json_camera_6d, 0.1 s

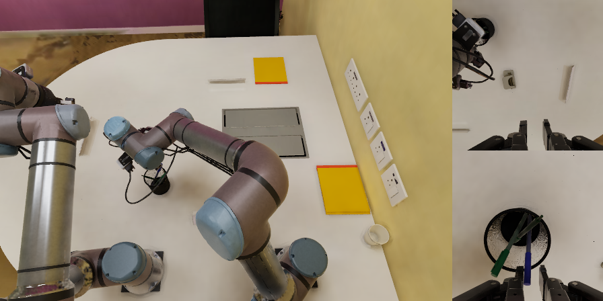R -278 54 1086, 16 40 90, -68 -61 39, 21. L -484 -125 827, 1 5 100, -100 2 1, 21. Camera 1080, -2 -53 -85
{"right": {"position": [-0.278, 0.054, 1.086], "rotation": [-0.710, 0.683, -0.171, -0.685, -0.613, 0.395], "gripper": 0.021}, "left": {"position": [-0.484, -0.125, 0.827], "rotation": [0.022, 0.998, -0.055, -1.000, 0.023, 0.009], "gripper": 0.021}}

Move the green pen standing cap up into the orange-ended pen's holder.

{"right": {"position": [-0.278, 0.038, 1.061], "rotation": [-0.710, 0.683, -0.172, -0.684, -0.612, 0.396], "gripper": 0.021}, "left": {"position": [-0.484, -0.125, 0.827], "rotation": [0.022, 0.998, -0.055, -1.000, 0.023, 0.010], "gripper": 0.021}}
